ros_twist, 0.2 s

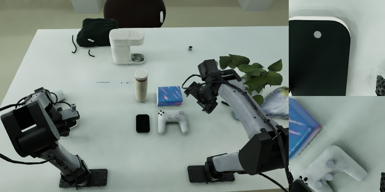R 284 -230 159, 24 5 -97, -70 -69 -20, 93. L 236 414 19, -5 -3 -100, -88 -48 6, 94. Camera -118 35 826, 55 -3 -83, -4 -100 2

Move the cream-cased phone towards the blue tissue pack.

right_twist: {linear: {x: 0.000, y: 0.000, z: 0.000}, angular: {x: 0.00, y: 0.00, z: 0.00}}
right_gripper: {position: 0.094}
left_twist: {linear: {x: -0.002, y: -0.004, z: -0.027}, angular: {x: 0.00, y: 0.00, z: 0.00}}
left_gripper: {position: 0.094}
